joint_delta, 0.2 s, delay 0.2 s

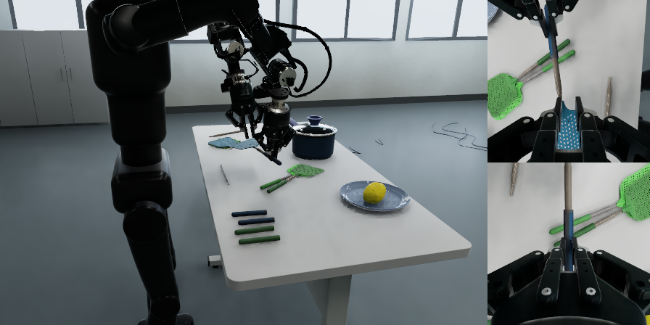R joints 103 -11 -51 73 -108 -1 35, 377 -119 111, 1 26 -97, 97 22 7, 11. L joints -105 7 29 -91 -100 28 1, 331 -3 147, 13 -36 -92, -99 -9 -10, 19. Camera 69 -1220 509, 18 92 -35, 98 -19 0

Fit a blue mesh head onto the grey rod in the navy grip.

R498493522568627615390489 L453485552503654457636501
